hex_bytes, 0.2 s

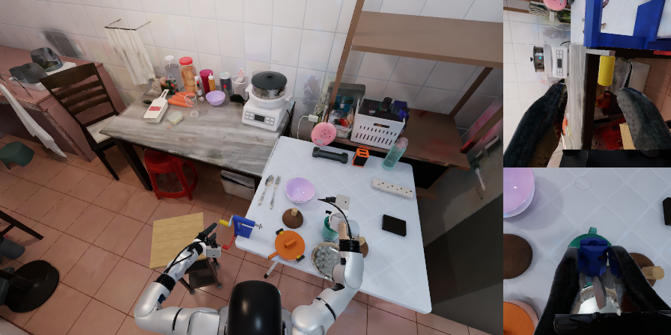R 331 846 458, 28 75 60, 93 -5 -36, 24. L -165 886 417, 50 31 81, -9 95 -31, 46. Camera 1034, -1 76 65, 100 2 0

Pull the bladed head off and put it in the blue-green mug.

81E85C82678F83E8B0FFF7F88028027FE7F77FF5B3
